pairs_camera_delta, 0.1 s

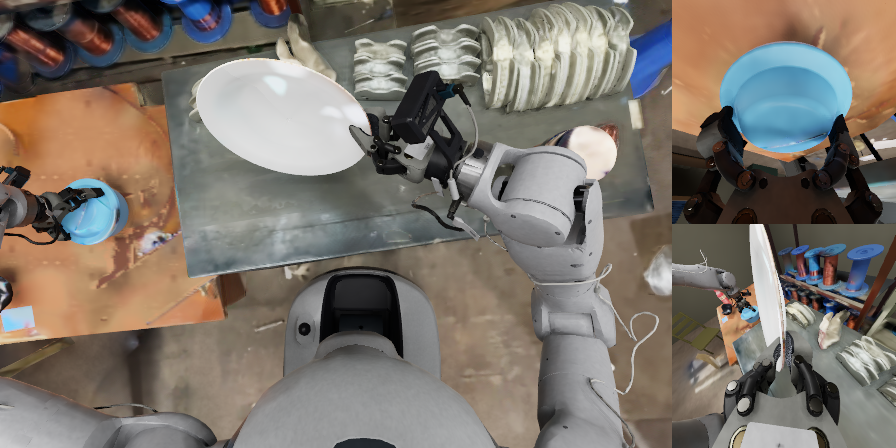R 26 -131 469, -87 -40 27, 47 -85 24, 4. L -595 -30 812, 8 1 100, 68 -73 -5, 115. Camera 836, -8 -1 -100

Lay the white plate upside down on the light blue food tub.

R: position x=+0 y=+0 z=+0 grip=-4 | L: position x=+0 y=+0 z=+5 rotation rx=-0.1 ry=+0.0 rz=+0.0 grip=-40
